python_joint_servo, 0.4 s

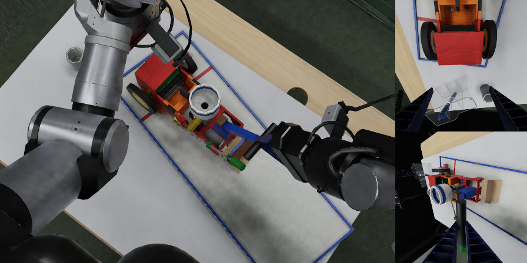R joints -66 -42 68 -80 -104 44 -50, 399 38 200, 7 67 -74, -8 -74 -67, 15. L joints -49 11 40 -65 -14 100 -149, 432 363 141, -1 0 -100, -99 10 1, 96. Camera 146 -2 1197, 19 14 -97, 59 -81 0
right.servo_j([-1.150, -0.729, 1.193, -1.404, -1.809, 0.766, -0.873])
right.gripper.move(0.015)
left.servo_j([-0.864, 0.188, 0.701, -1.128, -0.251, 1.751, -2.605])
left.gripper.move(0.096)

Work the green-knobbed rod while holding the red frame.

right.servo_j([-1.150, -0.728, 1.194, -1.402, -1.810, 0.765, -0.876])
right.gripper.move(0.031)
left.servo_j([-0.866, 0.188, 0.701, -1.126, -0.251, 1.750, -2.605])
left.gripper.move(0.097)
